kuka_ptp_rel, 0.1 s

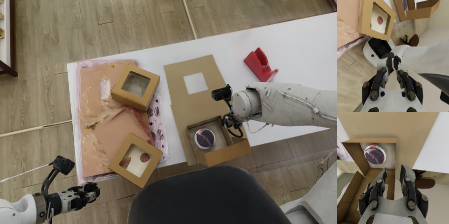R joints -124 58 99 -113 60 16 33, 343 -278 127, -1 7 -100, 8 -99 -7, 36. L joints -26 25 22 -136 -33 -7 -70, 209 229 269, 5 -72 -69, -39 -65 65, 0. Camera 183 7 999, 29 -7 -95, -24 -97 0

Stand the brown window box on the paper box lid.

R: GRIP(35.7)
L: PTP_REL {A1 -0.07, A2 0.86, A3 -0.49, A4 0.07, A5 -0.80, A6 0.06, A7 -0.79}
